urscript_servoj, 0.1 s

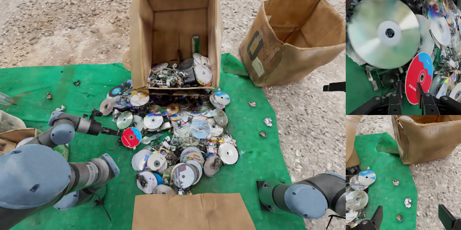R joints -73 -54 -112 -76 82 15, 376 -536 436, 49 1 -87, 0 -100 -1, 88. L joints -50 -82 -146 -76 57 65, 299 363 60, -1 -72 -70, -26 -67 69, 28. Camera 63 31 895, 40 2 -92, 2 -100 -2
servoj([-1.2713, -0.9345, -1.9518, -1.3308, 1.4358, 0.2604]) # right
rq_move(0) # right
servoj([-0.8725, -1.4255, -2.5549, -1.3264, 1.0015, 1.1411]) # left
rq_move(175) # left

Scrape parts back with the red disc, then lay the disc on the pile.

servoj([-0.8756, -1.4258, -2.5667, -1.3122, 0.9984, 1.1363]) # left
rq_move(174) # left
